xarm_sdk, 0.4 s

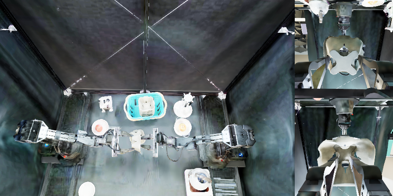R 1 27 254, 0 100 -1, -100 0 0, 23. L -1 58 247, 0 -100 1, 100 0 0, 58. Camera -223 -3 1254, 44 -1 -90, 2 -100 2
right.set_servo_cartesian([1.4, 27.4, 254.1, -161.9, 89.1, -72.1])
right.set_gripper_position(324)
left.set_servo_cartesian([-1.2, 58.4, 247.4, -24.0, 89.5, -114.0])
left.set_gripper_position(815)

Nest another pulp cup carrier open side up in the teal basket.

right.set_servo_cartesian([-0.4, 32.6, 247.3, -182.9, 88.7, -92.7])
right.set_gripper_position(314)
left.set_servo_cartesian([-1.4, 58.3, 246.6, -51.5, 89.5, -141.6])
left.set_gripper_position(301)
